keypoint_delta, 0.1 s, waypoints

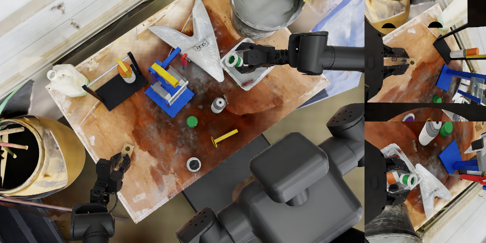R 229 1127 400, -46 86 23, 0 -26 96, 62. L -241 1157 0, 11 82 57, 98 0 -19, 20. Camera 1210, 0 99 12, 100 0 0

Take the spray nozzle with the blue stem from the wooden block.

R501500500500502496499499505 L500505503496500500505500500
